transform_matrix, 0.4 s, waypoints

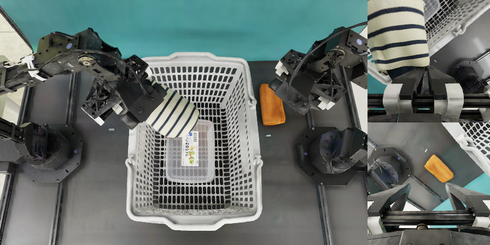R 80 -263 321, 1 -1 -100, 71 71 0, 62. L 18 145 372, -5 -13 -99, -76 65 -5, 1. Camera -239 21 953, 35 0 -94, 1 -100 0
right matrix: -0.705 0.709 0.006 0.080 0.709 0.705 -0.012 -0.263 -0.013 -0.004 -1.000 0.321; gripper: 0.062
left matrix: -0.651 -0.757 -0.052 0.018 -0.747 0.651 -0.133 0.145 0.135 -0.047 -0.990 0.372; gripper: 0.001

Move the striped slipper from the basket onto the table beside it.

right matrix: -0.674 0.738 0.011 0.073 0.739 0.674 0.002 -0.251 -0.006 0.010 -1.000 0.321; gripper: 0.064
left matrix: -0.914 -0.403 -0.035 0.100 -0.402 0.915 -0.037 0.236 0.046 -0.020 -0.999 0.360; gripper: 0.000
